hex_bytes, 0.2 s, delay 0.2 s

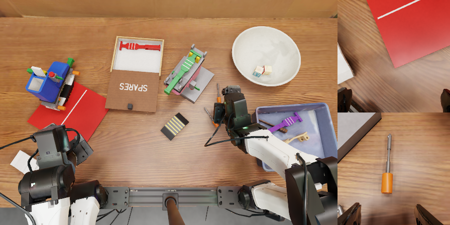R 213 768 269, -1 77 64, 100 1 1, 52. L -300 665 86, -34 87 35, 79 6 61, 80. Camera 816, 1 95 30, 100 -1 0

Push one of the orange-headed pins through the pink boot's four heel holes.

8028078007ED8017F577B7FC6B58A886781B6C72DB
